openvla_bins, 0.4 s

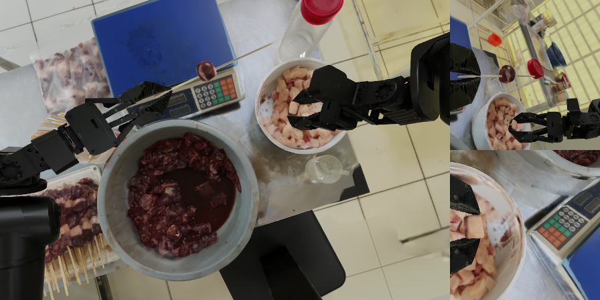R 170 -98 616, -44 -10 89, 29 -96 4, 31. L -110 -107 459, 78 -51 37, 39 85 35, 3. Camera 735, -2 -7 -100

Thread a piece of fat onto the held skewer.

122 96 83 160 125 71 73 128 128 128 128 128 128 0
